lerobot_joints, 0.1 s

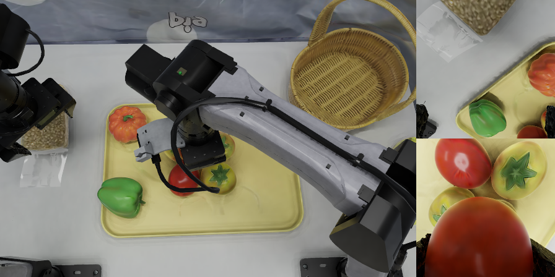R joints 51 116 109 -84 1 -54, 236 -1 146, -1 -2 -100, 96 26 -2, 66. L joints -7 89 82 -83 0 -54, 262 268 172, 0 -1 -100, 72 -69 0, 94. Camera 55 -7 721, 32 -2 -95, -3 -100 1
{"right_j1.pos": 51.5, "right_j2.pos": 115.6, "right_j3.pos": 108.7, "right_j4.pos": -84.1, "right_j5.pos": 0.6, "right_j6.pos": -54.0, "right_grip.pos": 70, "left_j1.pos": -7.3, "left_j2.pos": 88.5, "left_j3.pos": 81.7, "left_j4.pos": -82.8, "left_j5.pos": 0.4, "left_j6.pos": -54.0, "left_grip.pos": 100}

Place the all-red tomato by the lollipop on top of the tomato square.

{"right_j1.pos": 51.6, "right_j2.pos": 115.2, "right_j3.pos": 103.4, "right_j4.pos": -79.3, "right_j5.pos": 0.4, "right_j6.pos": -53.9, "right_grip.pos": 64, "left_j1.pos": -7.3, "left_j2.pos": 88.5, "left_j3.pos": 81.7, "left_j4.pos": -82.8, "left_j5.pos": 0.4, "left_j6.pos": -54.0, "left_grip.pos": 100}
